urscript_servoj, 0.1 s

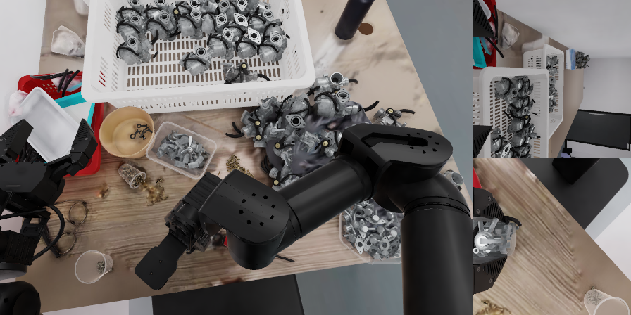R joints -64 -32 88 -141 8 64 77, 222 36 81, -14 22 -96, 72 70 5, 44. L joints 7 8 14 -157 14 70 -10, 478 228 251, 95 -16 -27, -16 -99 1, 108. Camera 198 -71 728, 28 -5 -96, -17 -99 0
servoj([-1.1251, -0.5575, 1.5377, -2.4689, 0.1318, 1.1164, 1.3411]) # right
rq_move(151) # right
servoj([0.1288, 0.1353, 0.2378, -2.7359, 0.2430, 1.2137, -0.1699]) # left
rq_move(0) # left

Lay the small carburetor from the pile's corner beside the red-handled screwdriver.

servoj([-1.0843, -0.5444, 1.5872, -2.4180, 0.1567, 1.0762, 1.2900]) # right
rq_move(255) # right
